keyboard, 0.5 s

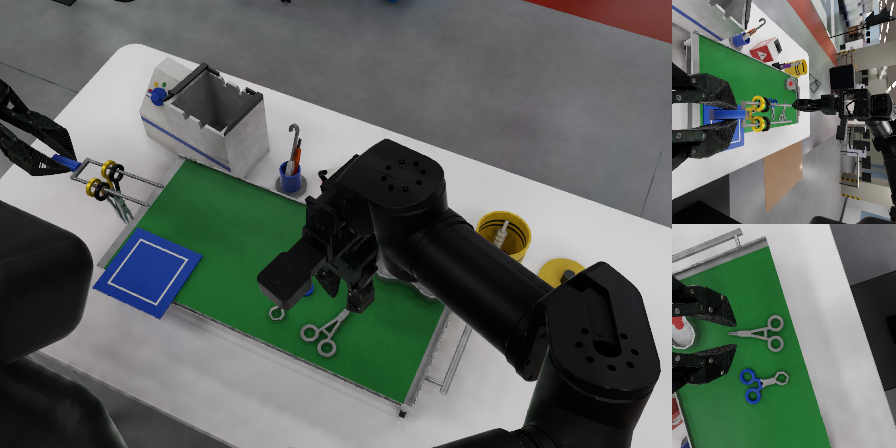R 15 881 458, 0 100 1, -74 -1 67, 25. L -373 774 612, 82 42 -39, -43 1 -90, 14. Camera 1007, 0 83 55, 100 0 0

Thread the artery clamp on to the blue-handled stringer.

R> d1 f34 x3 L> x14
